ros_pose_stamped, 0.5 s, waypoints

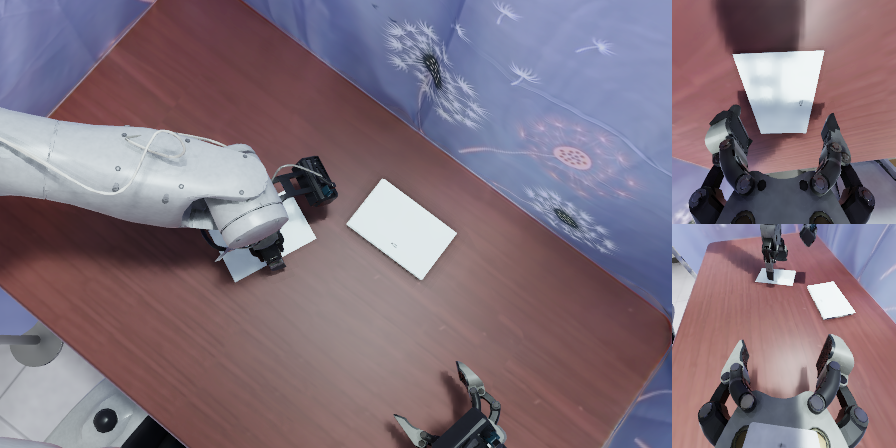R 340 -202 105, 24 91 -34, 97 -26 -1, 100. L 387 114 29, 0 1 -100, -45 -89 -1, 99. Camera 311 -64 956, 16 10 -98, 58 -81 1
right_pose: {position: {x: 0.3405, y: -0.2021, z: 0.1052}, orientation: {x: -0.652, y: -0.497, z: -0.453, w: 0.350}}
right_gripper: {position: 0.1001}
left_pose: {position: {x: 0.3872, y: 0.1136, z: 0.0289}, orientation: {x: -0.973, y: 0.230, z: -0.001, w: 0.003}}
left_gripper: {position: 0.0995}

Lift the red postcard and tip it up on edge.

right_pose: {position: {x: 0.3407, y: -0.2017, z: 0.1047}, orientation: {x: -0.652, y: -0.498, z: -0.453, w: 0.350}}
right_gripper: {position: 0.1000}
left_pose: {position: {x: 0.3867, y: 0.1165, z: 0.0219}, orientation: {x: -0.975, y: 0.222, z: -0.004, w: 0.006}}
left_gripper: {position: 0.0999}
